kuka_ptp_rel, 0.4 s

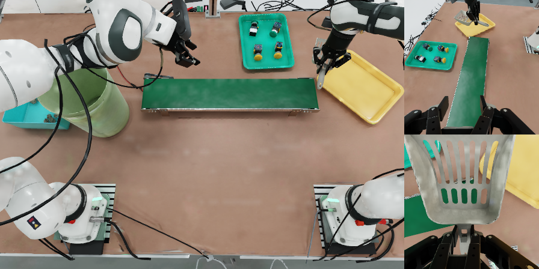R joints 2 10 6 -115 5 107 23, 490 -426 211, -31 5 -95, -27 -96 3, 25. L joints -45 -3 7 -122 -40 142 68, 459 67 359, 10 -59 -80, -99 -17 0, 60. Camera -47 29 1034, 32 2 -95, 0 -100 -2

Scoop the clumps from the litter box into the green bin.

R: PTP_REL {A1 4.84, A2 0.96, A3 3.39, A4 3.18, A5 9.48, A6 1.58, A7 22.22}
R: GRIP(0.0)
L: PTP_REL {A1 -0.01, A2 0.20, A3 0.00, A4 0.17, A5 -0.07, A6 -0.08, A7 0.06}
L: GRIP(60.0)
